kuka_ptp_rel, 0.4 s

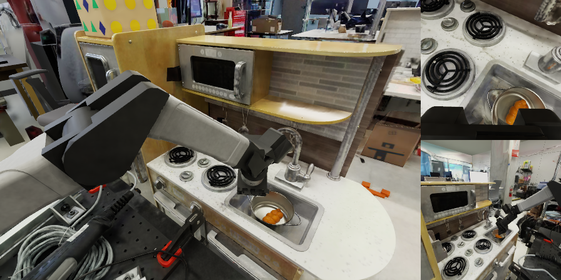R joints -16 162 122 -20 -27 -41, 579 -116 116, 56 31 -77, 52 -86 2, 24. Camera 202 -311 575, 62 57 -54, 66 -75 -4

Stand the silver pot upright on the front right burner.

PTP_REL {A1 0.10, A2 -0.20, A3 -0.54, A4 0.36, A5 0.23, A6 -0.04}
GRIP(24.5)
